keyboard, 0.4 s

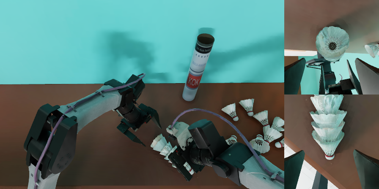R 145 694 222, -38 85 37, 69 0 73, 87. L 21 694 320, 43 89 -17, 68 -19 71, 87. Camera 770, -1 81 59, 100 1 0

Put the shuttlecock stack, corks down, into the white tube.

R> d1 f10 s1 k1 e1 l1 L> d1 f3 s2 i2
